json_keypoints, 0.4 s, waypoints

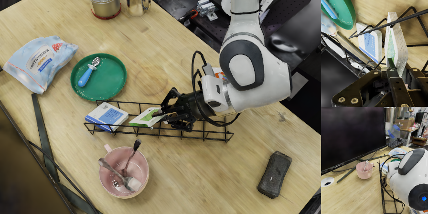R 569 165 80, 63 -54 -56, 9 77 -64, 12. Camera 774 402 757, -30 -34 -89, -75 66 0
{"arm": {"points": [492.7, 229.6, 146.7, 567.5, 153.0, 90.1, 570.3, 177.6, 69.7]}}

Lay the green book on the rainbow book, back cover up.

{"arm": {"points": [457.0, 203.1, 238.2, 548.0, 147.1, 182.6, 552.5, 165.5, 175.1]}}
